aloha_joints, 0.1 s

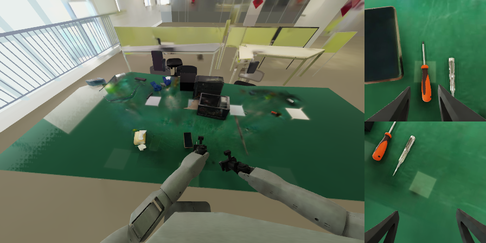R joints -4 -59 53 103 -62 -21 -21, 427 -268 131, 54 19 -82, 34 -94 0, 76. L joints 10 4 -44 -78 46 35 -47, 545 -79 130, 58 -4 -81, -9 -100 -1, 37. Torso joints -65. Base. Camera 159 60 959, 63 0 -78, 1 -100 0
[0.183, 0.076, -0.774, -1.358, 0.810, 0.609, -0.817, 0.41, -0.075, -1.036, 0.924, 1.796, -1.089, -0.362, -0.375, 0.85, -0.065, 0.000, 0.000, 0.000]

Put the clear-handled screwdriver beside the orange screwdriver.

[0.177, 0.076, -0.774, -1.369, 0.810, 0.611, -0.816, 0.42, -0.075, -1.036, 0.924, 1.796, -1.089, -0.362, -0.375, 0.85, -0.065, 0.000, 0.000, -0.001]
